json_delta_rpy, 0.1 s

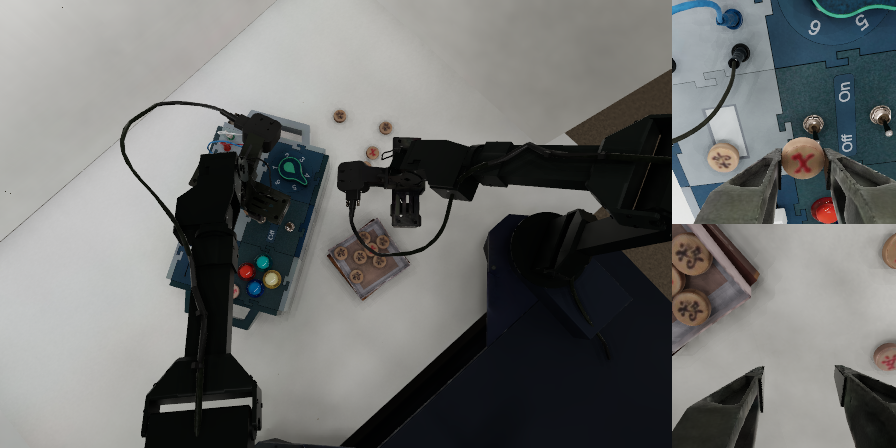R 227 -197 88, -1 -1 -100, 73 -68 0, 40. L 377 23 145, -2 2 -100, -91 -41 1, 24. Camera 163 16 904, 13 -11 -99, -66 -75 0

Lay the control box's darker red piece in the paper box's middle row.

{"right": {"position": {"x": 5.1, "y": -13.8, "z": -0.6}, "rotation": {"roll": 0.0, "pitch": 0.0, "yaw": 3.0}, "grip": 0.59}, "left": {"position": {"x": -12.7, "y": -6.0, "z": -2.0}, "rotation": {"roll": 0.1, "pitch": 0.1, "yaw": -1.9}, "grip": 0.28}}
